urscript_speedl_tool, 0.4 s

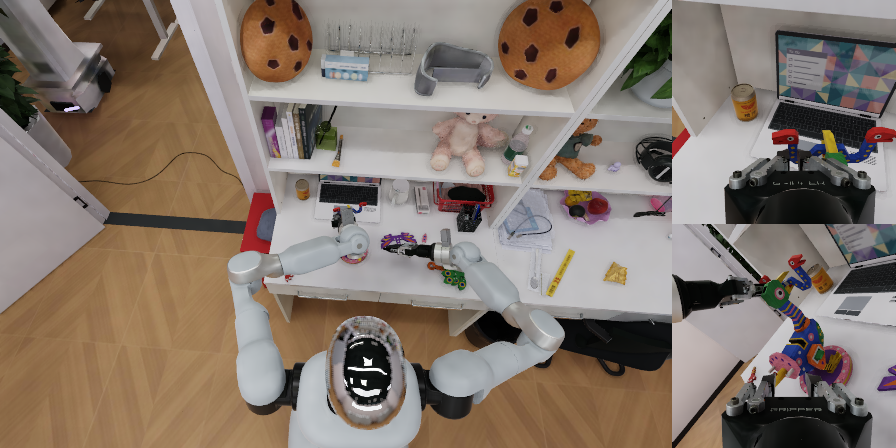R 191 1272 618, -88 38 29, 48 66 58, 35. L 2 1238 754, -16 64 75, 98 0 20, 10. Camera 1442, -1 87 49, 100 1 0

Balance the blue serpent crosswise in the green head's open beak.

speedl(in_tool([0.000, 0.000, 0.000, 0.00, 0.00, 0.00]), a=5) # right
rq_move(166) # right
speedl(in_tool([-0.004, -0.003, 0.008, -0.01, -0.04, 0.02]), a=5) # left
rq_move(255) # left
